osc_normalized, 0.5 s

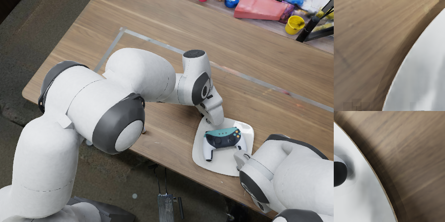R 383 -184 26, 28 39 -88, -52 -71 -48, 28. L 525 9 28, -29 -38 -88, -51 -71 48, 29. Camera 139 -5 1010, 33 15 -93, 42 -91 0

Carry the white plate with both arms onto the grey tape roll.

[0.005, -0.002, 0.004, -0.003, 0.003, -0.001, 0.48, -0.001, 0.000, 0.000, -0.007, 0.002, -0.013, 0.47]
